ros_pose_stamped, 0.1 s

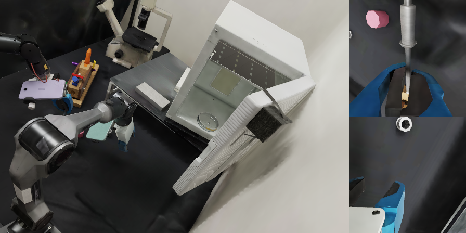R 404 -288 96, 41 2 -91, 85 35 39, 52. L 367 8 60, 24 -30 -92, -48 79 -38, 5. Camera -174 -509 867, 74 13 -66, 47 -80 37
right_pose: {position: {x: 0.4038, y: -0.2876, z: 0.0959}, orientation: {x: 0.556, y: 0.805, z: 0.127, w: 0.166}}
right_gripper: {position: 0.0516}
left_pose: {position: {x: 0.3671, y: 0.0077, z: 0.0602}, orientation: {x: -0.269, y: 0.943, z: -0.180, w: 0.077}}
left_gripper: {position: 0.0054}

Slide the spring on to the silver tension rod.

right_pose: {position: {x: 0.4146, y: -0.2427, z: 0.0912}, orientation: {x: 0.514, y: 0.838, z: 0.127, w: 0.128}}
right_gripper: {position: 0.0523}
left_pose: {position: {x: 0.3575, y: 0.0120, z: 0.0602}, orientation: {x: -0.312, y: 0.925, z: -0.216, w: 0.036}}
left_gripper: {position: 0.0000}
